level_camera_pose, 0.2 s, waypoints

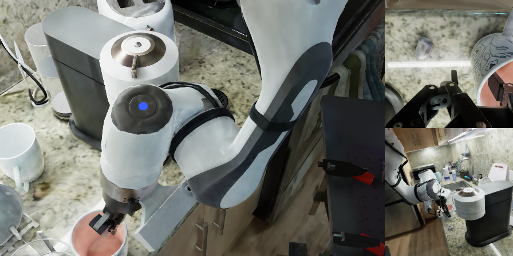R -133 669 346, -22 97 8, -59 -7 -81, 44. Camera 744, 0 76 65, 100 0 0
R467667337478597508441493419044

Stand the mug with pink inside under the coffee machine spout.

R466667336475597507440490420044
